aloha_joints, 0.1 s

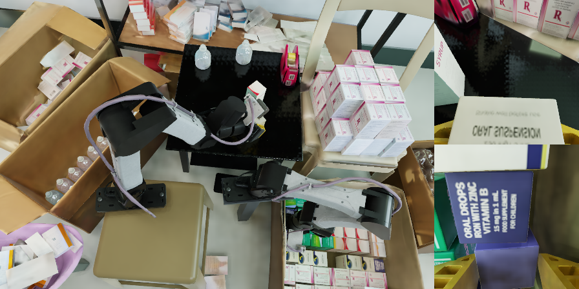R joints -115 171 46 32 1 74, -74 -347 0, 1 5 -100, 17 98 5, 45. L joints -63 101 37 31 1 0, 201 -201 368, 38 -75 -54, -89 -46 1, 45. Camera -245 -14 1202, 41 -7 -91, -9 -100 3
[-1.093, 1.765, 0.653, 0.537, 0.010, -0.007, 0.48, -2.009, 2.982, 0.794, 0.567, 0.023, 1.300, 0.48]

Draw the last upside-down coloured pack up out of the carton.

[-1.093, 1.765, 0.653, 0.537, 0.010, -0.007, 0.44, -2.015, 3.005, 0.795, 0.592, 0.013, 1.303, 0.48]
